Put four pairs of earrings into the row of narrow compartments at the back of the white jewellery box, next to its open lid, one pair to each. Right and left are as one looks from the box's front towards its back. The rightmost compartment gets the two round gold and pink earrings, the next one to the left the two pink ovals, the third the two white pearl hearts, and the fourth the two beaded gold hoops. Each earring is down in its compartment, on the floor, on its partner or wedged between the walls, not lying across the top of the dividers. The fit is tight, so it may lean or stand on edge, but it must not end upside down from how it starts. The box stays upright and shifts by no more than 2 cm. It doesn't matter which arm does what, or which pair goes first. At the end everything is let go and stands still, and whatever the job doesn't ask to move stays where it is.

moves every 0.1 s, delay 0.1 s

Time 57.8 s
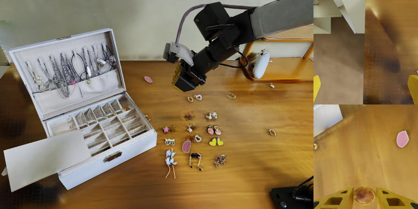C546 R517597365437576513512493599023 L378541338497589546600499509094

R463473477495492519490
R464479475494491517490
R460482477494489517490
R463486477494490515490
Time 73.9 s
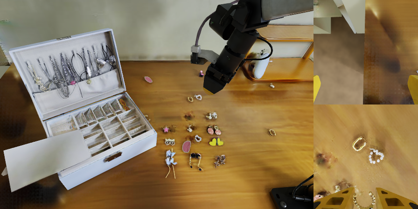C546 R544602363473596500553515583021 L378541338497589546600499509094

R460473483506482518490
R457472483506481521490
R450471480507478523490
R449470477507477525490
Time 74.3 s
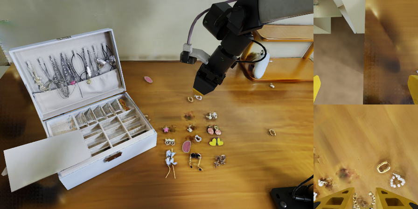C546 R533600359459591498539519590021 L378541338497589546600499509094

R449471475507476525490
R450470475506476525490
R450471474506475525490
R450473474506475524490
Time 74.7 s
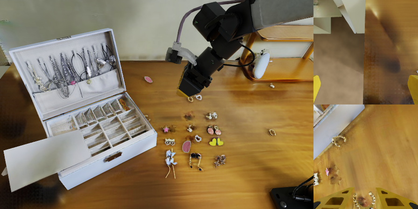C546 R519596355442581494516519597021 L378541338497589546600499509094

R450477472505475523490
R451481471504475522490
R451483472503475522490
R450481473503475522490
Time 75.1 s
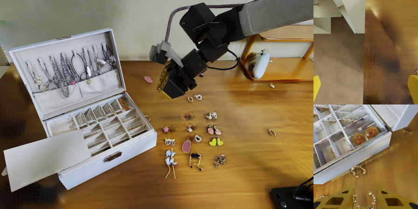C546 R505593349430569484493515599021 L378541338497589546600499509094

R461478480503480518490
R459475481504481518490
R456474482505480519490
R458476482505482518490
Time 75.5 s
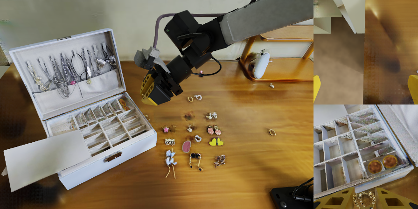C546 R494593344425560472474512596021 L378541338497589546600499509094

R458479479503482516490
R458480480503483514490
R457480481503484513490
R464480482503486511490
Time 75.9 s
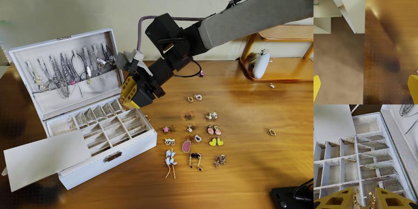C546 R483593340424553463460508591021 L378541338497589546600499509094

R470482485502489510490
R475484487502490508490
R478487487502491507490
R479487488502492506490
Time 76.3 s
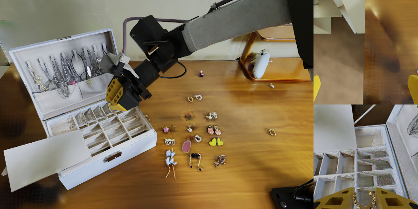C546 R475593338425550457454505588021 L378541338497589546600499509094

R482486488501493506490
R486488490501494506490
R490490490501495506490
R491492491501495506490
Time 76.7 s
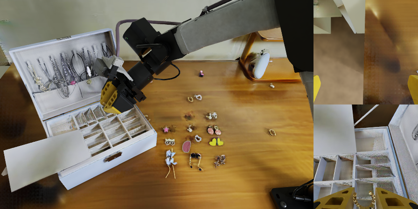C546 R472594337426550456451505587021 L378541338497589546600499509094

R491493490501495506490
R493494489500495505490
R494493488500495504490
R495492488499495504490
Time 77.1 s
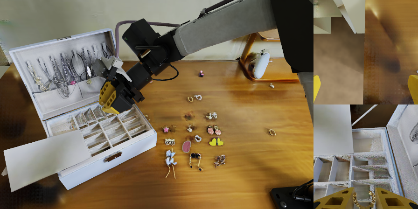C546 R471595337425550456451503587021 L378541338497589546600499509094

R495492488500495504490
R495492488500495504490
R495492488500495504490
R496493490500496504490
R497494495500497503490
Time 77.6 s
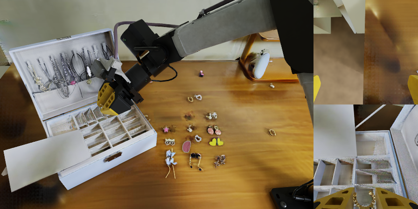C546 R470594335425548454449503586021 L378541338497589546600499509094

R499496498
R500497500
R500498500
R500498501
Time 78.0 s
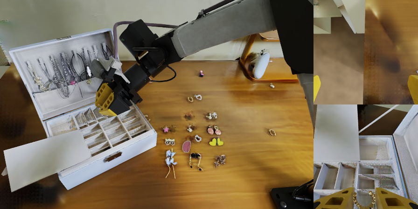C546 R470593334425547453447502585021 L378541338497589546600499509094

hold
hold
R499498501
R499498501
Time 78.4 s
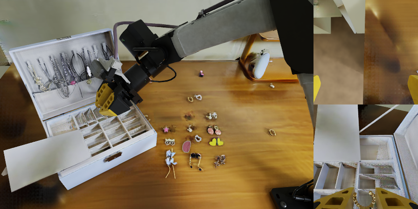C546 R470593334425547452447502585021 L378541338497589546600499509094

R499498501
R499498501
R499498501
R499498501
R499498501
R499498501
R499498501
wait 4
R498503500
R496506499
R496506499
R496509499
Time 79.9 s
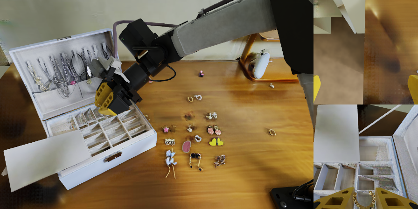C546 R470593334425546453447501585021 L378541338497589546600499509094

R497513500
R498515501
R499518500
R500519500
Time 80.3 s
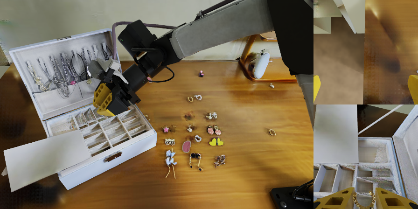C546 R469594334425546453447500585021 L378541338497589546600499509094

R501517499
R502516498498501497490
R502515498498501497490
R502514498498501497490
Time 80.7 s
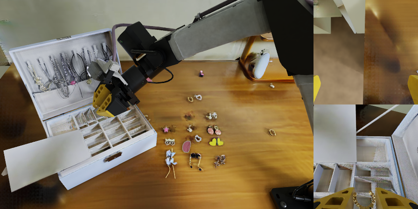C546 R468594334424546453447499585021 L378541338497589546600499509094

R503515498498501497490
R503515498498501497490
R503514498498501497490
R503511498499501497490
R502506498
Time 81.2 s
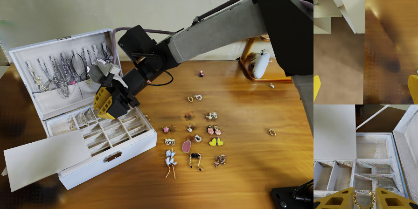C546 R469597334425546453447501585021 L378541338497589546600499509094

hold
hold
R500498501
hold
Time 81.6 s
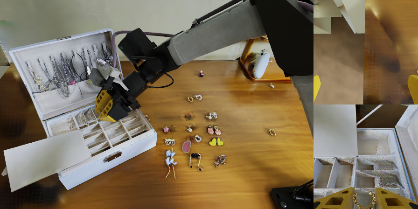C546 R469599334425547453448502585021 L378541338497589546600499509094

R500498500
R500498500
R500498500
R500498500
R500498500
R500498501
R500498501
R500498500
R500498500
R500498500
R500498500
R500498500
R500498500
R500498500500500501514
R500498500500500501508
R500498500500500500506
R500497500
R499497501
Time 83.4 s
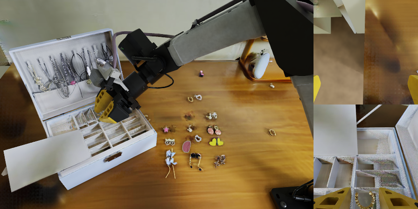C546 R469599334425547453448501585029 L378541338497589546600499509094

R499497501
R499497501
R499489501
R499482501
R501477504502501501500
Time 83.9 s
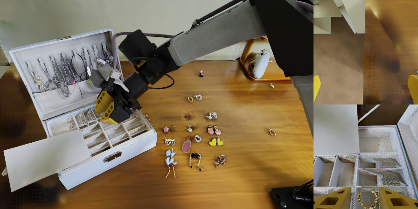C546 R470600333426548452448504585029 L378541338497589546600499509094

R503472506504501501500
R514475512508504497500
R524480518512506493500
R530488520516506488505
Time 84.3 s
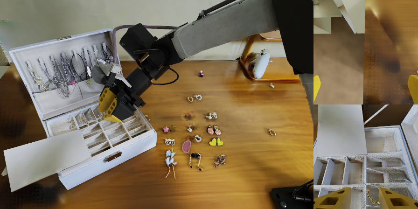C546 R473595332429552453449508586029 L378541338497589546600499509094

R534498523518505485505
R534508524519503482506
R533510525520500482500
R531508527521498483500
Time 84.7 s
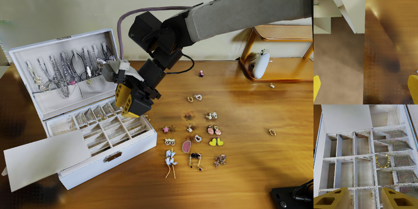C546 R485595334440571462454509588036 L378541338497589546600499509094

R530504529521496484500
R528505527519496486500
R523506526516496489500
R520507522513497491500
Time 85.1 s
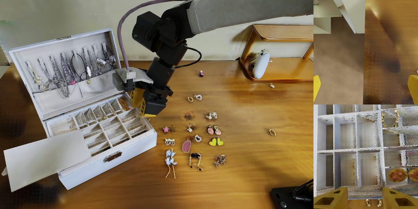C546 R495599338457586471452506588036 L378541338497589546600499509094

R514503519510498495500
R508505515507498498500
R506507511505499499500
R506509508503499499500
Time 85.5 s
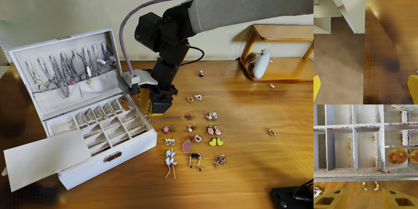C546 R498601341463590476451503587036 L378541338497589546600499509094

R506509506
R506511506
R506513506
R506514507
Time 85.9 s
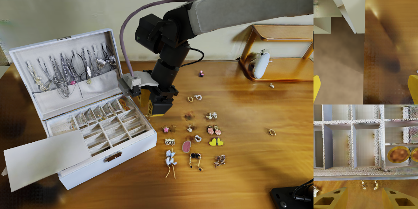C546 R499602342464590477450502587036 L378541338497589546600499509094

R506515506
R506513506
R506513505
R506512505
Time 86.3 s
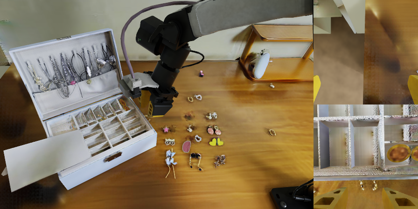C546 R499604342463590478450501587036 L378541338497589546600499509094

R506511505
R506511505
R505511505
R505510504
R503509502
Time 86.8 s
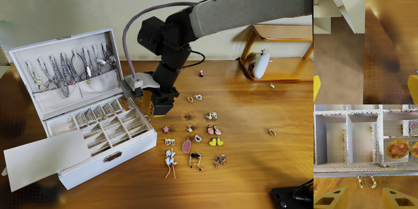C546 R500604343463590479450500587036 L378541338497589546600499509094

R502508500
R501506499
R500503500
R500500500
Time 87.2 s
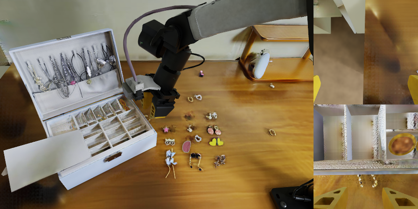C546 R500606343464591478450501587036 L378541338497589546600499509094

hold
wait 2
R501491498500507497500
R502482496500513493500
R504477494500519490500
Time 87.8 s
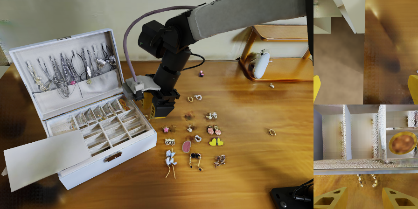C546 R501607343466591478452503588036 L378541338497589546600499509094

R501470495503523490500
R496464496506524493500
R495460497508526494500
R497462497508527495500
